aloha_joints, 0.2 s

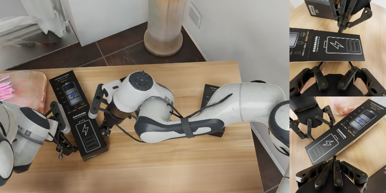R joints 150 -76 -108 -113 -75 134 -2, 471 134 49, -2 41 -91, 97 -21 -11, 0. L joints 21 17 -20 -146 -56 152 119, 434 246 21, 5 -49 -87, -90 -40 18, 87. Camera -31 -9 1274, 46 -1 -89, -2 -100 0
[0.370, 0.290, -0.341, -2.544, -0.978, 2.645, 2.069, 0.99, 2.610, -1.329, -1.887, -1.973, -1.315, 2.344, -0.036, 0.00]

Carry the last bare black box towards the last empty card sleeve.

[0.364, 0.307, -0.350, -2.505, -0.980, 2.608, 2.035, 1.00, 2.678, -1.397, -1.879, -1.894, -1.262, 2.324, -0.115, 0.00]
